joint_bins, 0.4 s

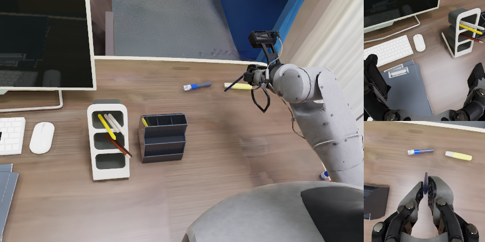R joints -54 -65 69 -104 -65 19 70, 571 -202 265, 76 11 -64, 13 -99 -2, 6. L joints 102 -54 -145 -120 10 -31 -79, 354 448 365, 76 -32 -56, -36 -93 3, 121. Camera 20 205 835, 55 -25 -80, -18 -97 18

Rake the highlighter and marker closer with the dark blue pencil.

131 130 131 152 130 127 110 0 128 128 128 128 128 128 128 255
